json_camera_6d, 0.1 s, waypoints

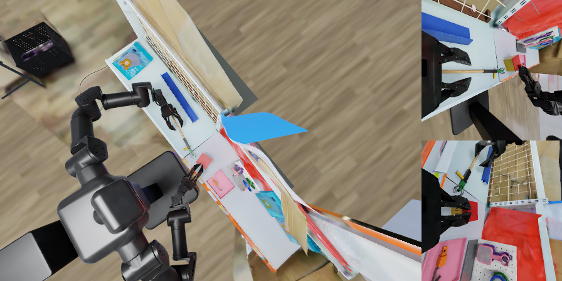R -61 154 1107, 55 -73 40, 82 58 -6, 8. L -213 -82 1172, 34 71 62, -88 47 -6, 39. Camera 1194, 0 -12 -99
{"right": {"position": [-0.061, 0.154, 1.107], "rotation": [0.181, -0.359, -0.916, 0.815, 0.575, -0.064], "gripper": 0.008}, "left": {"position": [-0.213, -0.082, 1.172], "rotation": [0.332, 0.528, -0.781, -0.880, 0.472, -0.055], "gripper": 0.039}}

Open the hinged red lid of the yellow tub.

{"right": {"position": [-0.060, 0.155, 1.107], "rotation": [0.179, -0.361, -0.915, 0.817, 0.573, -0.066], "gripper": 0.003}, "left": {"position": [-0.223, -0.099, 1.174], "rotation": [0.353, 0.565, -0.745, -0.878, 0.475, -0.055], "gripper": 0.040}}
